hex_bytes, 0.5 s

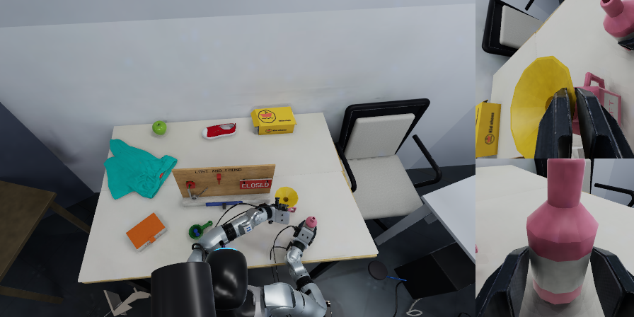R 303 1128 390, 54 13 83, 84 -1 -54, 47. L 192 1022 428, 79 46 39, -5 69 -72, 7. Camera 1177, -1 84 55, 100 1 0

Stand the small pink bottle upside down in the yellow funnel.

ADA85F7CB7AC9835DE92A7FC80B7B58098087FFBF9
